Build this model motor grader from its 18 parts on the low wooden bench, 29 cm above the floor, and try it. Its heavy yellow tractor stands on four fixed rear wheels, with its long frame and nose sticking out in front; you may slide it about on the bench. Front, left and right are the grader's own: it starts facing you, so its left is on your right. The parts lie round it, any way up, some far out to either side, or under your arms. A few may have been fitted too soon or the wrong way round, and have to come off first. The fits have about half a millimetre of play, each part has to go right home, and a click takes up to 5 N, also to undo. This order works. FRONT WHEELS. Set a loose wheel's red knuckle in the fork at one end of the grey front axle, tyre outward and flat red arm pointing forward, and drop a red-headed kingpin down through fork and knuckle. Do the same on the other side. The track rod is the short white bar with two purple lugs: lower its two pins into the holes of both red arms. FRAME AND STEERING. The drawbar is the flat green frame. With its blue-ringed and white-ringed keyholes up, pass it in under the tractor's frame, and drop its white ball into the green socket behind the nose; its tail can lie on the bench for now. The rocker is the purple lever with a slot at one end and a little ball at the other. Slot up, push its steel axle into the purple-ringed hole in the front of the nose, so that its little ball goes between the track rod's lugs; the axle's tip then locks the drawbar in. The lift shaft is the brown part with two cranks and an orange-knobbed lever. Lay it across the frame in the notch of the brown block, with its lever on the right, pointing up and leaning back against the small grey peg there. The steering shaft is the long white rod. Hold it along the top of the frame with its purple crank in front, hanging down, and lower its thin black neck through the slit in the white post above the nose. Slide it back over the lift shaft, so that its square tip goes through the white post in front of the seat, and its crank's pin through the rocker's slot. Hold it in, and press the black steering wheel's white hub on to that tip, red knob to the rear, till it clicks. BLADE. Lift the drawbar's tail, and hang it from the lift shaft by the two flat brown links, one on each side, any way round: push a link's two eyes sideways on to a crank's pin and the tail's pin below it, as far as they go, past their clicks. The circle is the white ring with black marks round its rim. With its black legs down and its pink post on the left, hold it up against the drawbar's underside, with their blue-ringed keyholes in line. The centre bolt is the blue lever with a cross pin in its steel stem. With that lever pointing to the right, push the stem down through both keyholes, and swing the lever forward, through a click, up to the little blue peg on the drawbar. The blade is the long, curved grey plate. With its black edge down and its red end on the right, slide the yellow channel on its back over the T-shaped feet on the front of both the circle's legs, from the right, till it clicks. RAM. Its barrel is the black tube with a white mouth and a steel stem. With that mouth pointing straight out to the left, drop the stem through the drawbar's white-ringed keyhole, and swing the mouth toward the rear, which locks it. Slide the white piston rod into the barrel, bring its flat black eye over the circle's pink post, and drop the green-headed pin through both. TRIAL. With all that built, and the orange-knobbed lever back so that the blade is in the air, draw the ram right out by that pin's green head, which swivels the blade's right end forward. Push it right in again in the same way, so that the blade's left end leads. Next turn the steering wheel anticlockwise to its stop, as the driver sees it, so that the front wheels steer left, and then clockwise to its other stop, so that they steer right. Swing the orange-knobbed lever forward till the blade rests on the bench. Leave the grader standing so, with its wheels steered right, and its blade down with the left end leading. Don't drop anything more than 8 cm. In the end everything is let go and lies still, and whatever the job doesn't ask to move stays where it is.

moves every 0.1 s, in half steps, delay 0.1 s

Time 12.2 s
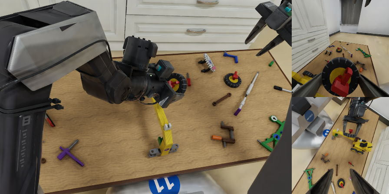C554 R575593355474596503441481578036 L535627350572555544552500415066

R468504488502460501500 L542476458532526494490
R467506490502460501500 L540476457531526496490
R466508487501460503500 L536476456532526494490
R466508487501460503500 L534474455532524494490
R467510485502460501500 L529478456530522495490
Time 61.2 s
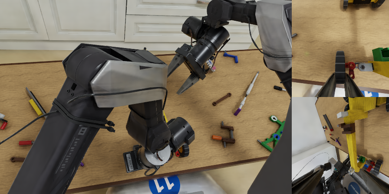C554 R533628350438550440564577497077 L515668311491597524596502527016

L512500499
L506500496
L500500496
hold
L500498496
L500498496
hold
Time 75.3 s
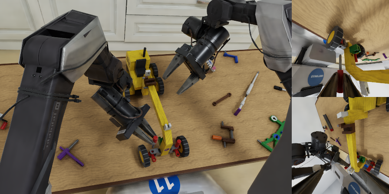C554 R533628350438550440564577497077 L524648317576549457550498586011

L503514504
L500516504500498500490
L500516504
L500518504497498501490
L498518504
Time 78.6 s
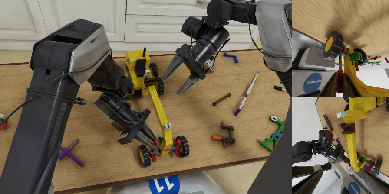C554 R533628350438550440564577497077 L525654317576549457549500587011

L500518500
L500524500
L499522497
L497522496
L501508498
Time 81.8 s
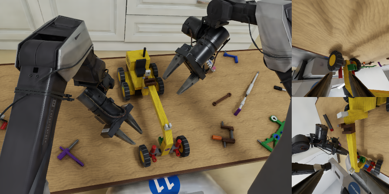C554 R533628350438550440564577497077 L511658325574557464548492587035

L450504528514494507500
L447504524515494510500
L437506526519496512500
L424506530522494514500
L447504524515494510500
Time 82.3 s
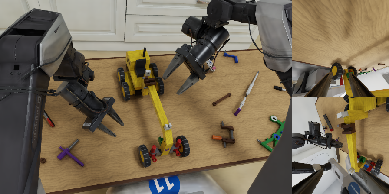C554 R533628350438550440564577497077 L497660331569568476547483586036

L445504519515494510500
L435506521518496514500
L420506524519494516500
L443502518514496512500
L444502514511496513500
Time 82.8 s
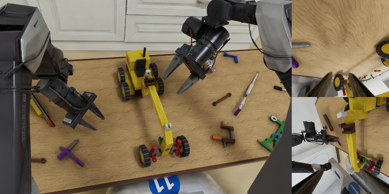C554 R533628350438550440564577497077 L482662336563577488547475585036

L433506513515498514500
L419506517518496518500
L443504511511494513500
L443502507511496514500
L432504506513498518500
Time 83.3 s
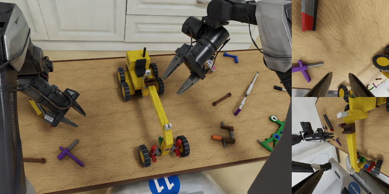C554 R533628350438550440564577497077 L469663339554584497549472583036

L418504507514496521500
L443502507509496514500
L443502502509496514500
L432504501511498517500
L417504500511496522500
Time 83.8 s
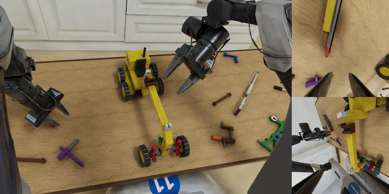C554 R533628350438550440564577497077 L454665340542591505553471580036

L442502499508496515500
L442502495508498515500
L432502492508500520500
L417502491509496522500
L442500495506496514500
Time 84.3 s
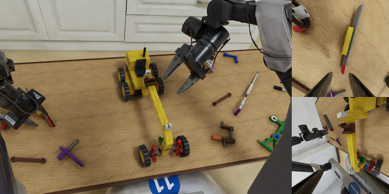C554 R533628350438550440564577497077 L439666339528595512557473578036

L443500489503496515500
L433500486504498518500
L419500483506498523500
L443500489505496516500
L446498483503496515500
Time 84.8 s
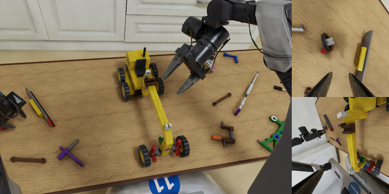C554 R533628350438550440564577497077 L424666337513598517560479577036

L434498480502498519500
L421496475502498523500
L444498482503496515500
L447498477502496514500
L439500471499498520500
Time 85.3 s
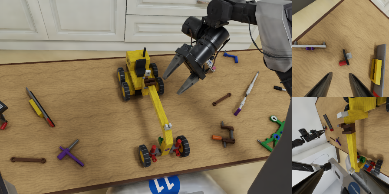C554 R533628350438550440564577497077 L410666333500598519562486577036

L431500467498496521500
L450500474500496513500
L459506479499496511500
L463510481499498511500
L466512483497498510500
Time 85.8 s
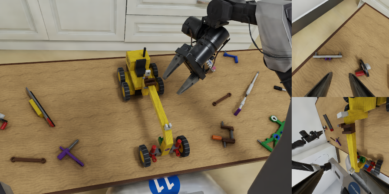C554 R533628350438550440564577497077 L398666328486597519562494578036

L472510484496498507500
L477508488499498506500
L480506492
L482506491500498504500
L483506489500500504500
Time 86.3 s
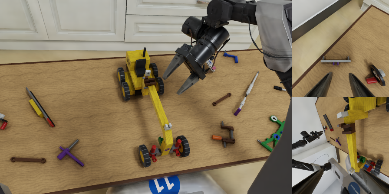C554 R533628350438550440564577497077 L392667326481597518562498579036

L482506491499500506500
L485506490
L492504494
L495502497
L498502499
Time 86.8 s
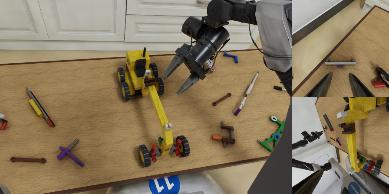C554 R533628350438550440564577497077 L390668324478596517562500579036

L498502499
L495514504
L492524507498500499500
L495530506
L494526508499500497500
L500518504
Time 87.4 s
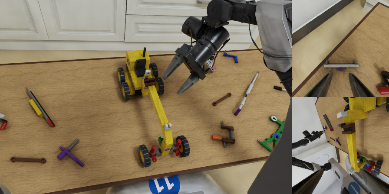C554 R533628350438550440564577497077 L388672325478596516562500579036

L500516504
L499516506
L498516508
L499516506
L501514507
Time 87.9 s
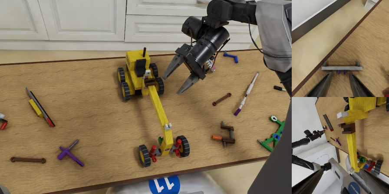C554 R533628350438550440564577497077 L388675325479597515561501579036

L501510507
L502506505500500500464
L500502504502500501464
L502500505502500501477
L502500505500500500486
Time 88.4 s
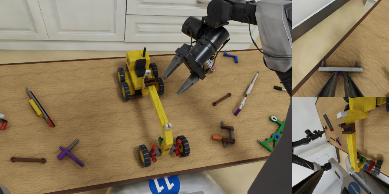C554 R533628350438550440564577497077 L387677325479597516561500579015

L503500504500500500486
L501500503500500500486
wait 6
R502494505508494506500 L506472505501502498490
R506488510513488514500 L515444510500504496490
R504490509512492511500 L511442514504504497490
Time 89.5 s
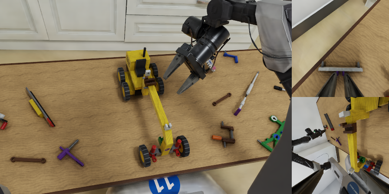C554 R533627350438550439562579502077 L389675325481597514561500579015

R498498504511492510460 L519440525505506496490
R496498498513488514460 L536442525501508489490
R493496496515488514466 L548436529500510487490
R493498496509492509485 L531450527504508493490
R493496496511492510495 L535452525505508491490
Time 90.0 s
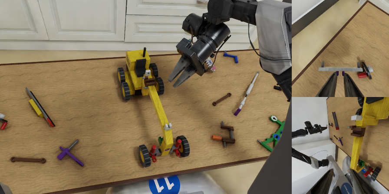C554 R533626351438550439552584516032 L396663329490598515564495576015

R493494496515488514500 L548452520500508487490
R492494494517486515500 L559446526499510484490
R493494496511492510500 L539458525503508490490
R493494496511492510500 L544464520503508490490
R491494495515488514500 L557466516499508484490
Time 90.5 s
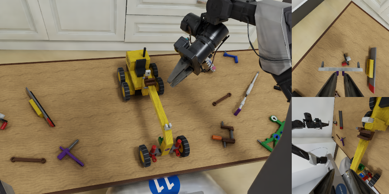C554 R532626350438550439542586529030 L406654333501599514567488573015

R490496493517488515500 L570462520498510481490
R492498494511492510500 L548470520502508487490
R495494493511490510500 L551474515502508487490
R494494495513488514500 L562474511499508484490
R490496493515488514500 L574468513497510480490
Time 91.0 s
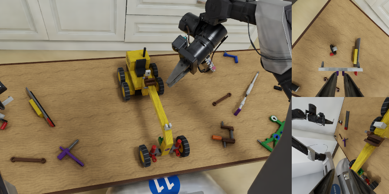C554 R530626349438550440529586542030 L420648336515598512569481569015

R491496495511492510500 L552476513500508487490
R492496494511490510500 L553476511500508487490
R492496494515488514500 L564474506496508482490
R490496493516488517500 L577470508495510479490
R493496492511492510500 L554478508498508486490
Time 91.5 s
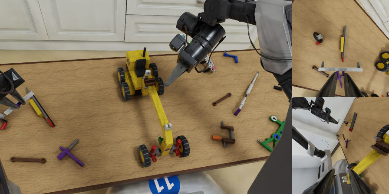C554 R528626348438550440515583554030 L435642338530595507570473566015

R492494494511492510500 L555478503498508486490
R492494494513488514500 L564474499496508482490
R490496493514486516500 L577470499495510479490
R492496494511492510500 L553478502497508487490
R492498494511492510500 L553478498496508487490
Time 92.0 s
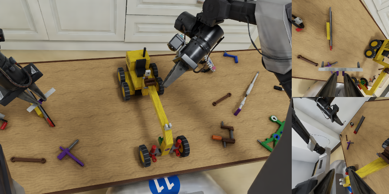C554 R527625347438550440501578563030 L449637338543590501570466563015

R493496492513488514500 L564472494493508483490
R490494493516488517500 L576468492492510480490
R492496494511492510500 L554478496496508487490
R493494492511492510500 L554480492494508486490
R493494492513488514500 L562476485489508481490
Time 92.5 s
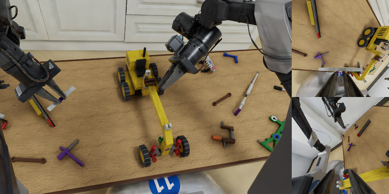C554 R525625346438550440489570570030 L462632336554584493569461561015

R491494491516486517500 L574474482487512477490
R492496494511492510500 L551482488492508485490
R492496494511492510500 L552486486492508485490
R493494492515488514500 L561482477487510482490
R491494491516486517500 L573480472484512478490
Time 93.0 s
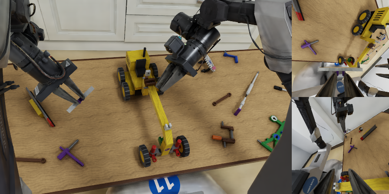C554 R524624344438550440475560576030 L476627333565574483566456561015

R489494490516486517500 L574486470483512480490
R488494489518486518500 L574490466481512479490
R489494490516488517500 L568494463481512479490
R490494488516488517500 L566506460481512481490
R491494491516486517500 L565516457478512482490
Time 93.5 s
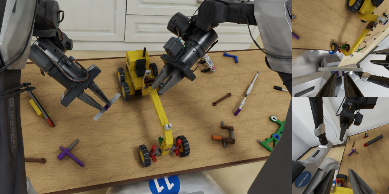C554 R521624342437549440458544579030 L492623326574559468564453561015

R492492489516486517500 L564520459480512483490
R488492489519486519500 L541514474488508489490
R487494486522482523500 L518508487493504496490
R488490485523480525500 L505502496
R486492484523482525500
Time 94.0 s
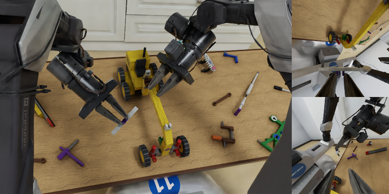C554 R519623340437549439441521578030 L502626320576548457564455562015

R486492484523482525500
R487490482525480526500
R486490484525480526500
R485492481524482524500
R483496480518486518500
